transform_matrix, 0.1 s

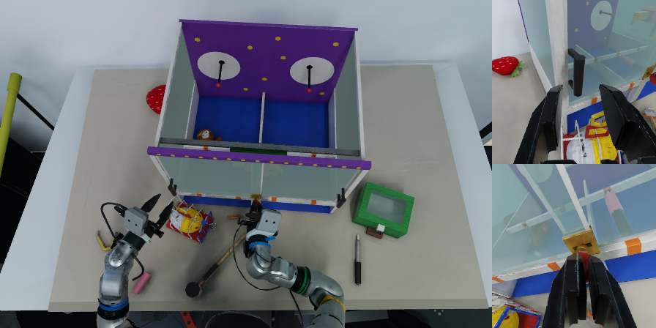R 345 -30 120, 94 2 -33, -10 -93 -36, 8. L 339 202 192, 85 -51 -15, -51 -86 2, 35. Camera 75 -10 1044, 39 1 -92, -2 -100 -1
right matrix: 0.313 -0.105 0.944 0.345 -0.375 -0.927 0.021 -0.030 0.873 -0.361 -0.329 0.120; gripper: 0.008
left matrix: 0.137 -0.511 0.849 0.339 -0.062 -0.860 -0.507 0.202 0.989 0.017 -0.150 0.192; gripper: 0.035

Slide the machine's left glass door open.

right matrix: 0.297 -0.087 0.951 0.346 -0.538 -0.838 0.092 -0.029 0.789 -0.539 -0.296 0.118; gripper: 0.000
left matrix: 0.138 -0.511 0.849 0.339 -0.062 -0.860 -0.507 0.202 0.988 0.017 -0.150 0.192; gripper: 0.036
